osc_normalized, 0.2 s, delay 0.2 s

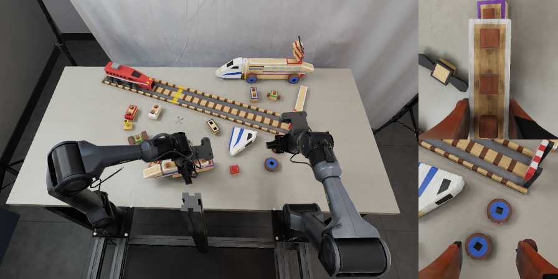R 226 -276 171, 49 5 -87, 11 -99 0, 51. L 179 55 100, 24 2 -97, -94 -23 -24, 31. Camera -192 -49 903, 50 3 -86, 3 -100 -2

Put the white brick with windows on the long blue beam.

[0.000, 0.000, 0.000, 0.000, 0.000, 0.000, -0.03, 0.006, 0.014, -0.004, 0.000, 0.000, 0.000, 0.64]
